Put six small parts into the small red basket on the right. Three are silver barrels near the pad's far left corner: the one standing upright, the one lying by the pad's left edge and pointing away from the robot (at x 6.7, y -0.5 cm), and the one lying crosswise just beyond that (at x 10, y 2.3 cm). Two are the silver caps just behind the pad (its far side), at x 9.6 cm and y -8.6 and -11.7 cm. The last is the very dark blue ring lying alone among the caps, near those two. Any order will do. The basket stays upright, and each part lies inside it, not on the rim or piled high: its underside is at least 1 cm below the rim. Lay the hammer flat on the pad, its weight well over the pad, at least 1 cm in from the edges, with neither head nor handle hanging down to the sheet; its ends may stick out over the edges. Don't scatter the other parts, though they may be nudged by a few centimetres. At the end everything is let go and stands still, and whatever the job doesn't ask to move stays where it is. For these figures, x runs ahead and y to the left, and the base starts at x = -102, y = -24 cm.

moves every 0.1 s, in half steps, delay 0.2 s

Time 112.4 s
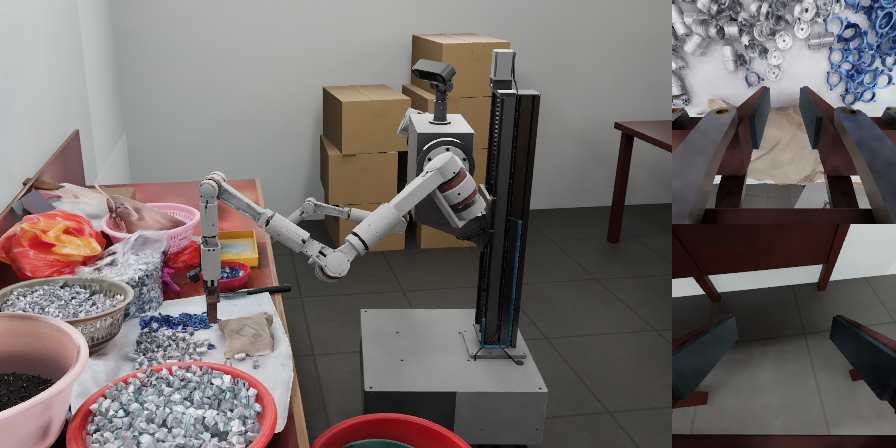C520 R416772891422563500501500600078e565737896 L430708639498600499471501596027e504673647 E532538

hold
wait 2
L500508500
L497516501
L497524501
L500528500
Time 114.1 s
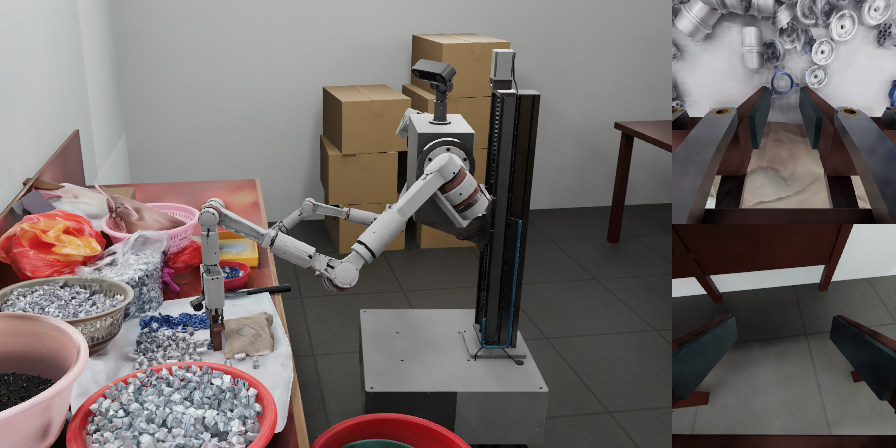C520 R415772889422563500500500600078e564737896 L431721633499600500467500595027e509679644 E532538

L500502500500498500481
L500500500500500500487
L500500500500500500490
L500502500501500498490
L500502500501500498490
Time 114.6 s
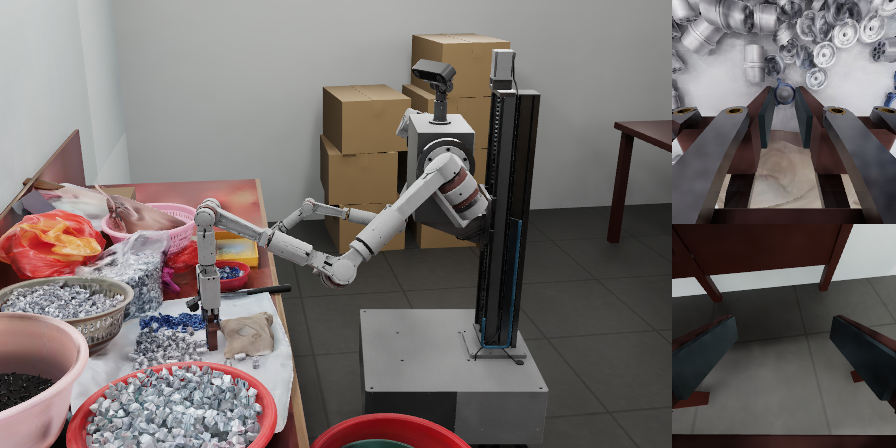C520 R415772889422563500500500600078e564737896 L429721633499600499466500594019e508677645 E532538

L500480500
L500462500
L501428503
L499402506
L494404536
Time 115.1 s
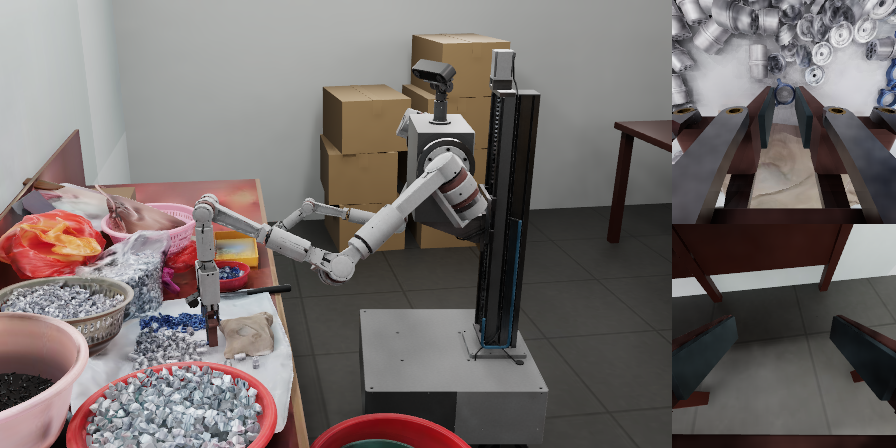C520 R415772889422563500500500600078e564737896 L430716632501600500466501594019e506674645 E532538

L492414566
L494454543
L495488511
hold
hold
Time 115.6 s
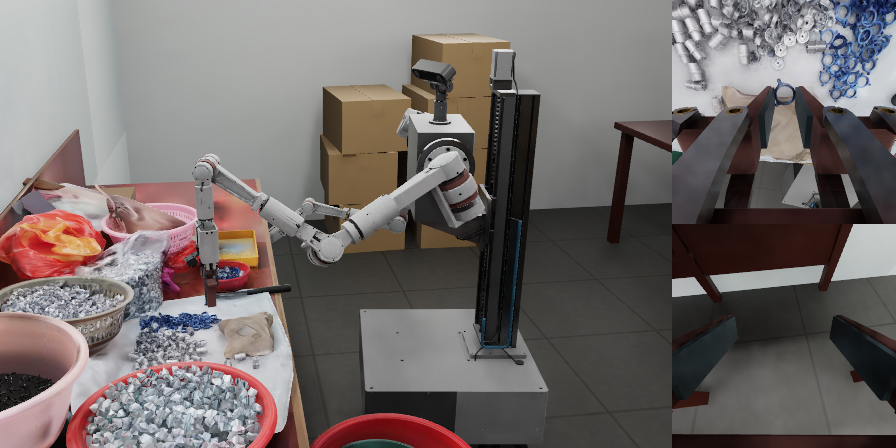C520 R415772890422563500500500600078e564737896 L428697642499600500467500594019e500665650 E532538

hold
L484508542498512503490e494514517
L450528657493542512490e478540566
L437546792493576519490e467566618
L467532701497552512490e478542581
L495526728502556513490e486544590
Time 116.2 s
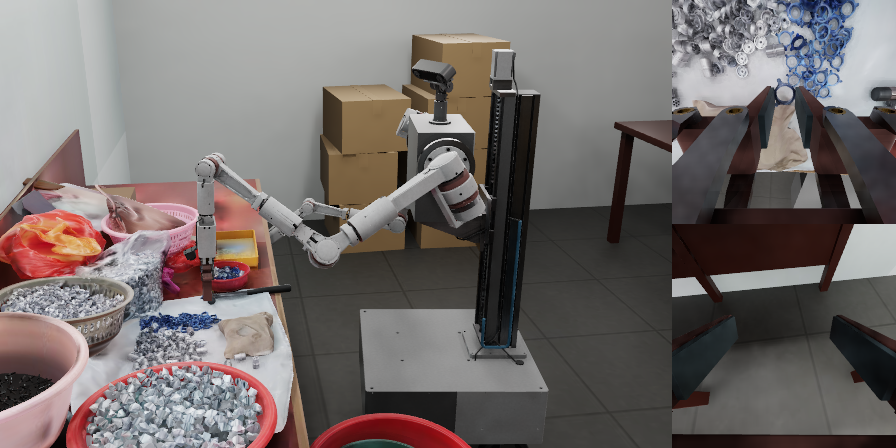C520 R415772889422563500500500600078e564737896 L422700664493600497487502599019e498669658 E532538

L516522807506574520490e488554619
L534516748508558514490e495544596
L521506600503522507490e499518539
L505502519
hold
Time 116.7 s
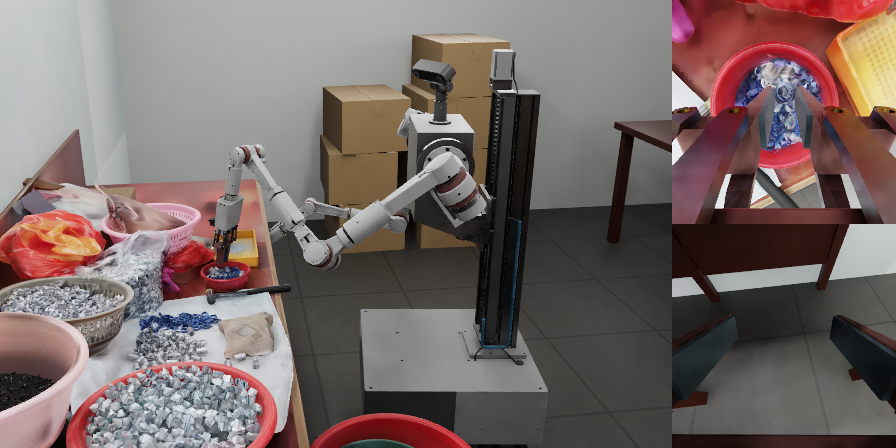C520 R416772891423563501501500600078e565737896 L422706728480598508539501592019e493681683 E532538

hold
hold
L500512500
L501524498
L502528497
L501528498
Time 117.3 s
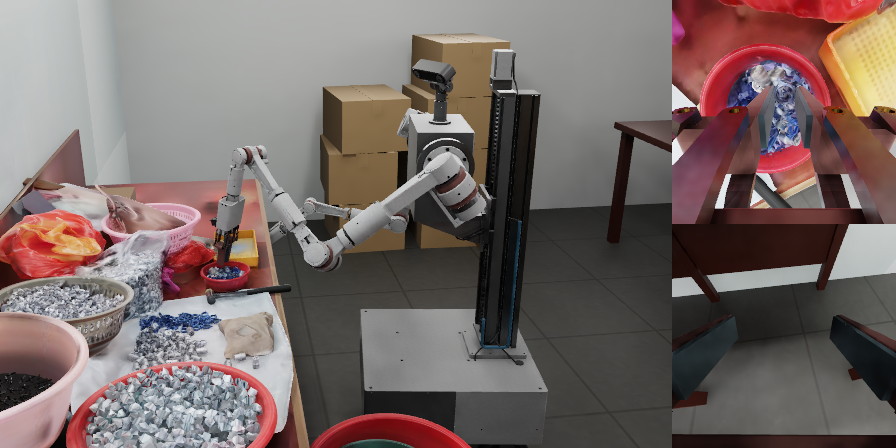C520 R416772892423563501501500600078e565737896 L422708729480598508540501592019e494683684 E532538

L501528498
L501522498
L501510498500500500514
L500502500500500500511
L500500500500500500509
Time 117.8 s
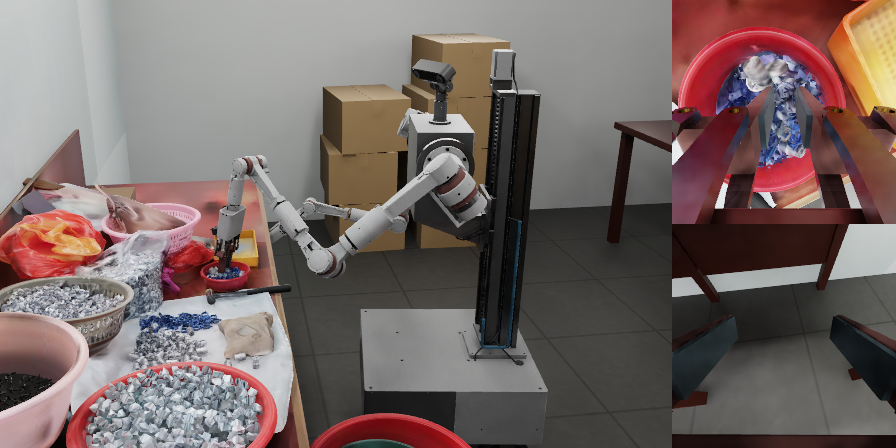C520 R416772892423563501501500600078e565737896 L423714729480598508540501592019e496686682 E532538

hold
hold
hold
L500470500
L500440500
L505420484
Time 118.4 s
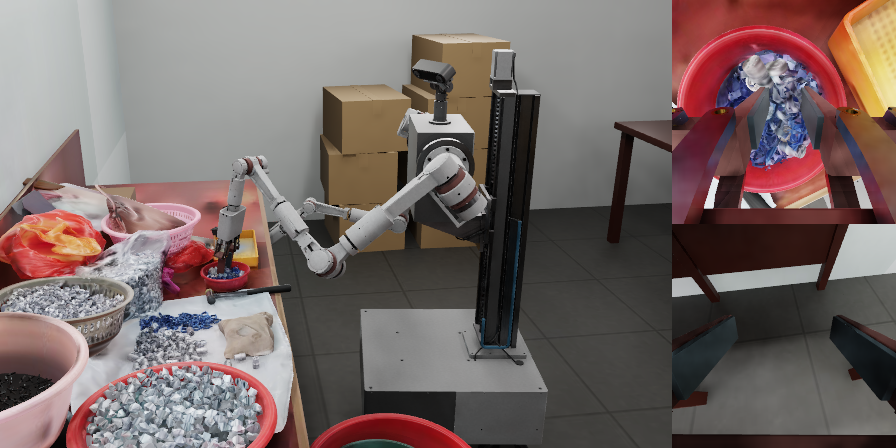C520 R416772892423563501501500600078e565737896 L423713728480598508540501592028e495686682 E532538

L510410469
L505446480
L499484495
hold
hold
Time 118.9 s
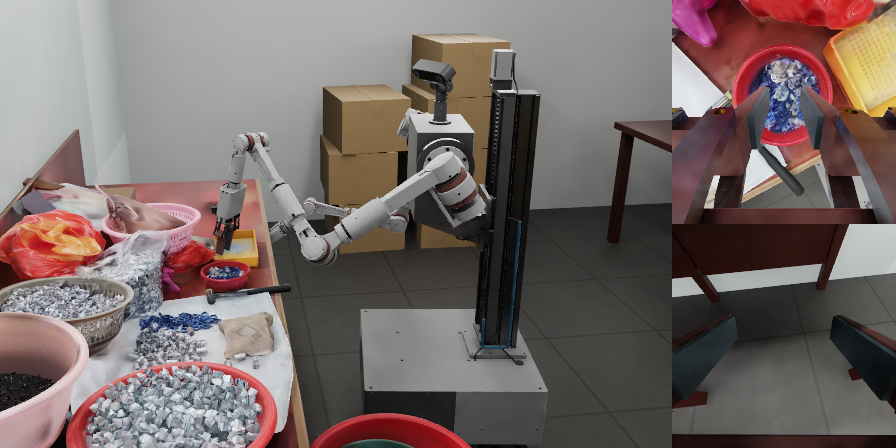C520 R416772892423563501501500600078e565737896 L424696724479597508540501592028e492677681 E532538

L500504481499498497500e501502494
L494514429500488496500e509510473
L495526361500474493500e522520445
L507536303500464488500e532526424
L524538264501458487500e542528411
L552538241499452486500e552526403
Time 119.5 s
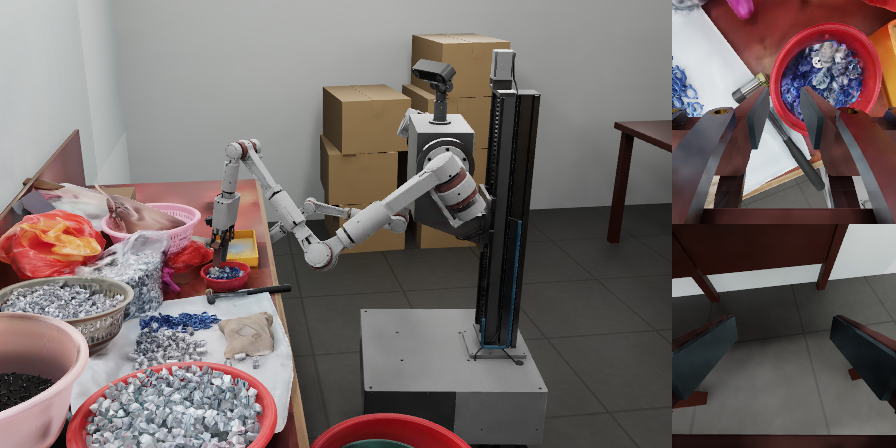C520 R416772892423563501501500600078e565737896 L423700703483598505528500596028e495680673 E532538

L580534237499450486500e560522401
L600524252501452487500e563516405
L610514281500456488500e561510415
L606506321500464493500e554506430
L585502372500472496500e543502449
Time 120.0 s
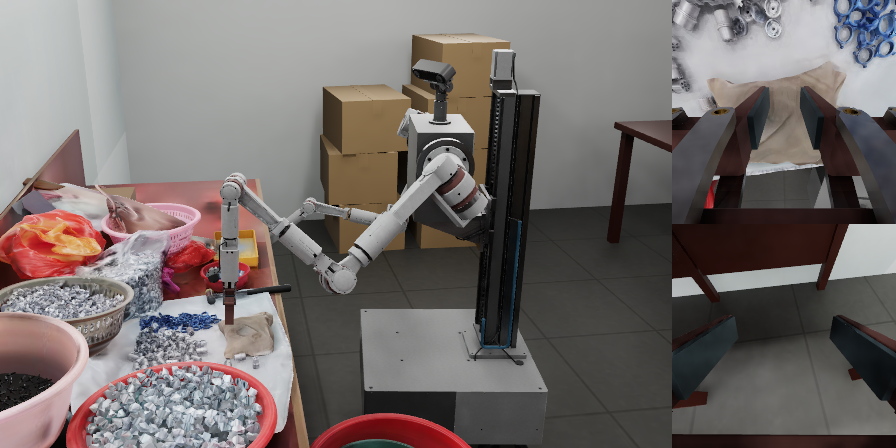C520 R416772892423563501501500600078e565737896 L442708637495600500485499599028e509685650 E532538

L553500425500482496500e526498469
L521498473e509498489
L505500496
L500500500
hold
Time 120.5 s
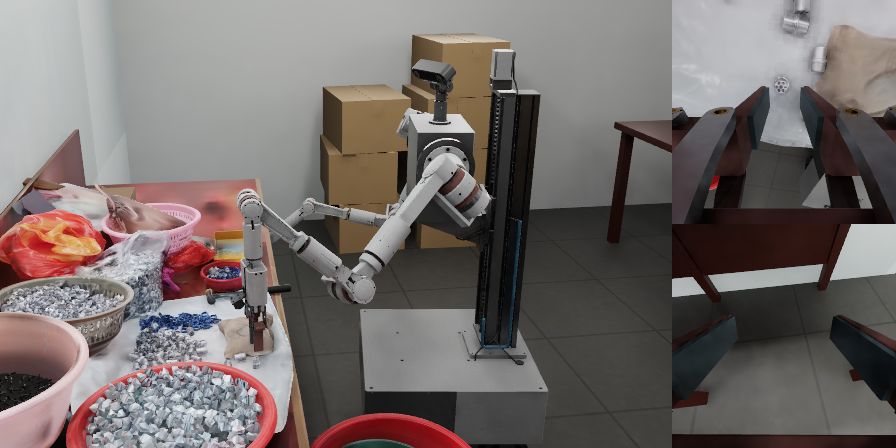C520 R416772890423563500501500600078e565737896 L459709611499600499466501594028e518686639 E532538

hold
L494508494
L490516489
L495522492
L501526498
L502528501
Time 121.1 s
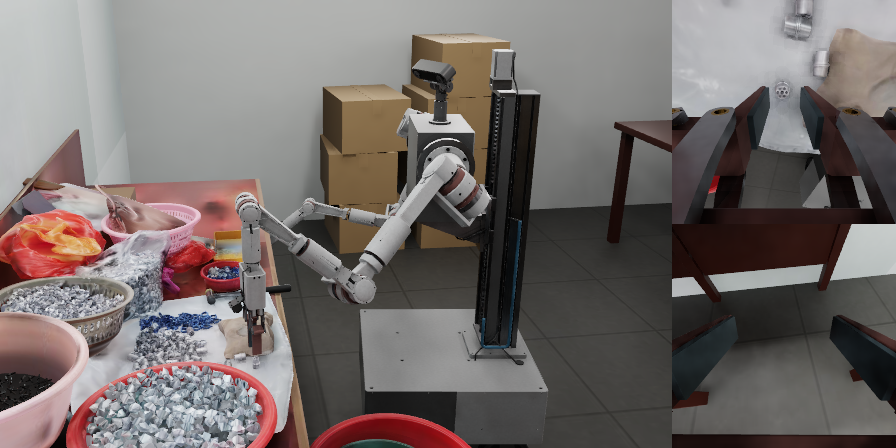C520 R416772890423563500501500600078e564737896 L458711610499600500466500594028e518686639 E532538

L500530500
L500528500
L502522501
L502510501500502500472
L500502500500502500472
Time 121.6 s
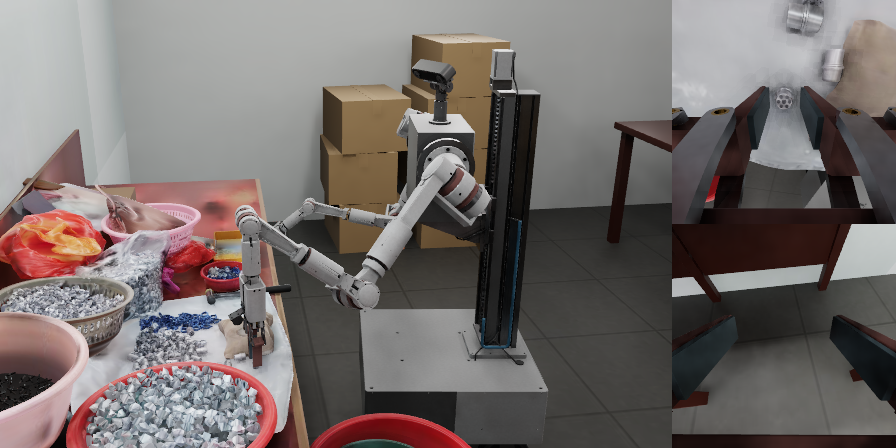C520 R416772890423563500501500600078e564737896 L458718610500600500466500594028e520690639 E532538

L500500500500500500483
L500500500500500500485
L500500500500500500485
L500500500500500500485
L500482500
L500466500
L498436503
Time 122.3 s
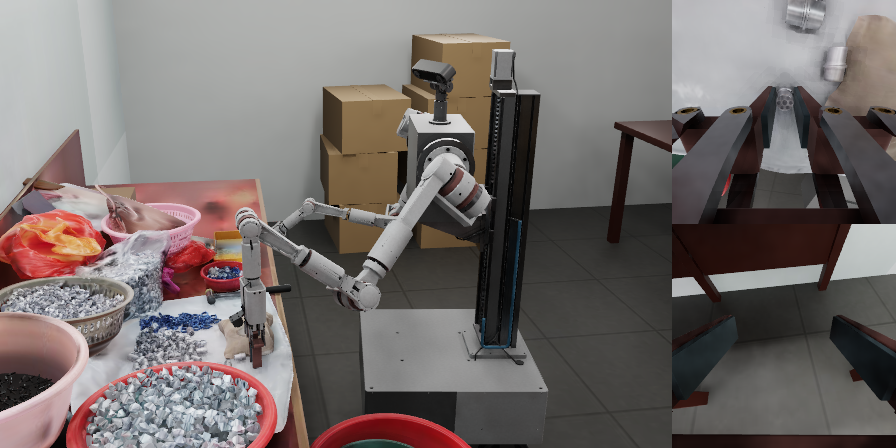C520 R416772890423563500501500600078e564737896 L458719610500600500467500594016e520690639 E532538

L497412505
L486414534
L477424564
L485460543
L494490510
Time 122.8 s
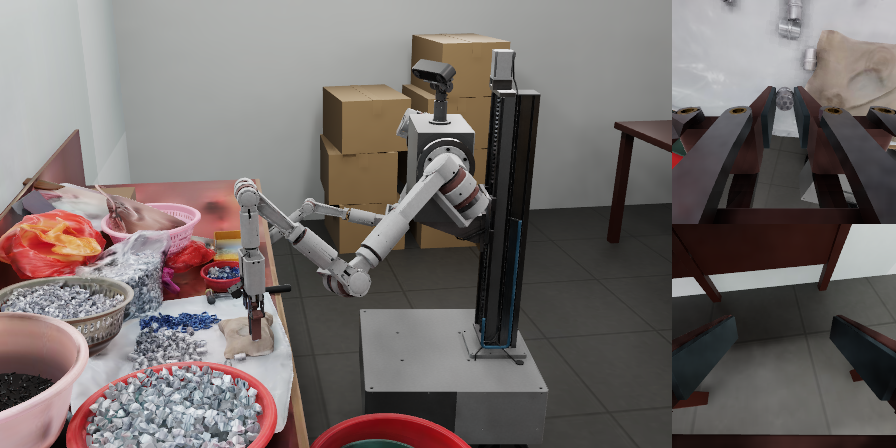C520 R416772890423563500500500600078e564737896 L458701615500600499466501594016e514681639 E532538

hold
hold
hold
L486502515499506502490e496502507
L452506562495520504490e485506524
L416512625492540509490e472510546
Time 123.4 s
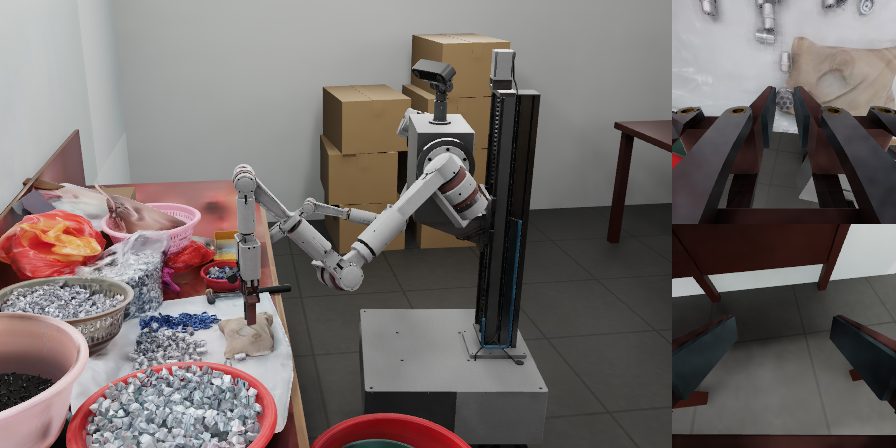C520 R416772891423563500501500600078e565737896 L455697620499600499468500595016e510679643 E532538

L397516686493558512490e463514564
L398520740496568514490e458514580
L419518775498574515490e460514588
L453516781500574514490e463510590
L486514757503566511490e471508581
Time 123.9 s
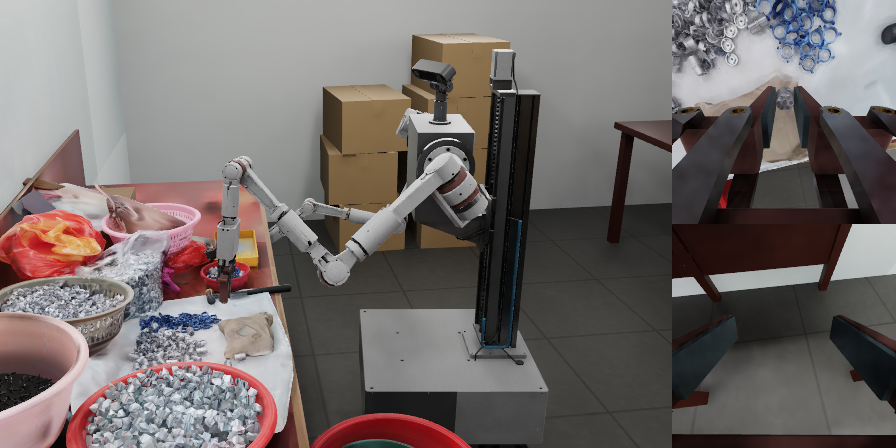C520 R415772890423563500500500600078e564737896 L432701665488599498514504599016e503682657 E532538

L511510707502552508490e479504565
L515506624501532506490e487502539
L508502547502512501490e495500516
L502500508
hold
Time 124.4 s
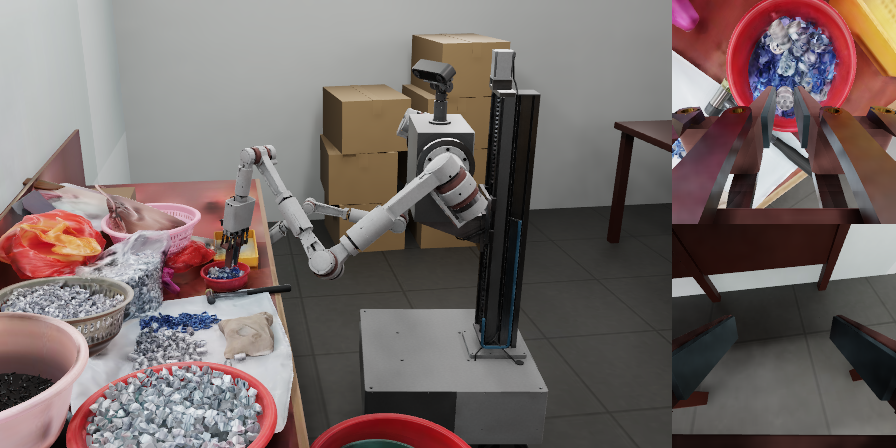C520 R416772891423563500501500600078e565737896 L430704718480598508557505582016e497684674 E532538

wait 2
L498512499
L498524496
L498528496
L498528496
L498528496
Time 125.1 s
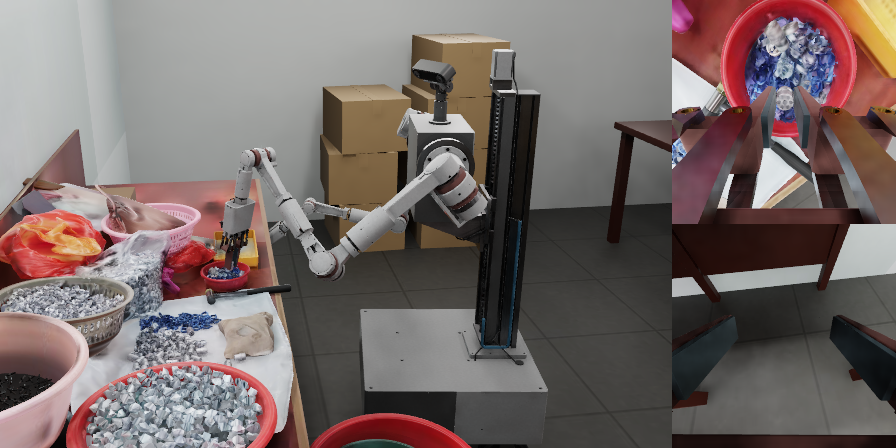C520 R416772891423563501501500600078e565737896 L429706719480598509558504582016e497685674 E532538

L499522497
L501510498498500499519
L500502500498500499519
L499500502500500500516
hold
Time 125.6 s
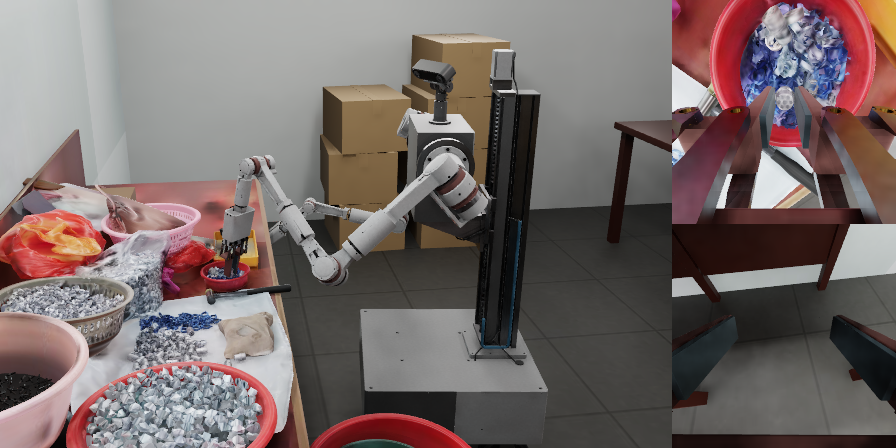C520 R416772891423563501501500600078e565737896 L429711718480598508558505581024e499687673 E532538

hold
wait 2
L500470500
L500440500
L505430484
L513430468
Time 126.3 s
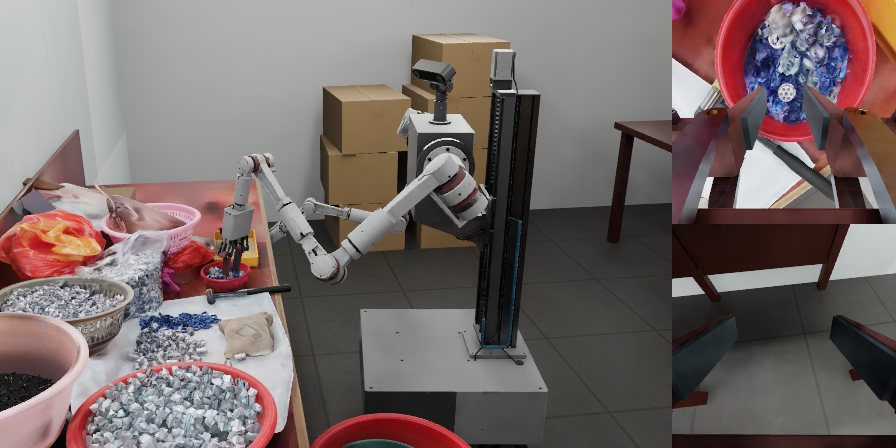C520 R416772891423563501501500600078e565737896 L429708717481598507558505582033e498686673 E532538

L506460478
L499490494
hold
hold
L493506472500494500500e505500489
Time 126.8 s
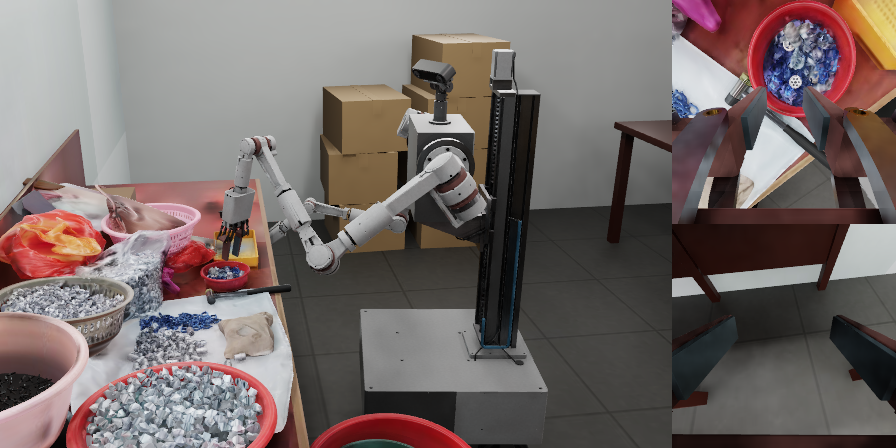C520 R416772891423563501501500600078e565737896 L430696714480598507557505582033e495679671 E532538

L478520395499474494500e514500457
L469534301498454487500e525492424
L483542228499440483500e539486397
L516540185500430481500e550480383
L551536185500430481500e557476387
L578526215502436485500e559472400
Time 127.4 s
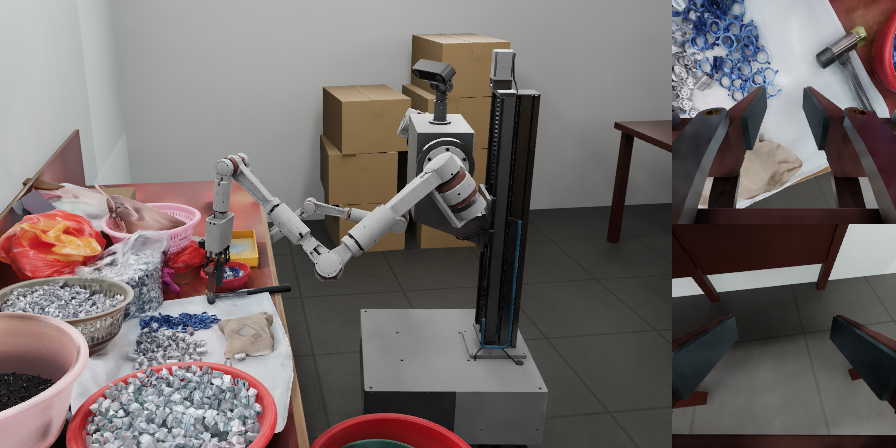C520 R416772892423563501501500600078e565737896 L426704668488599501525502597033e501678655 E532538

L584516282505450489500e552476422
L560508370501470494500e534484453
L523502451499490497500e513494482
L504500490
hold
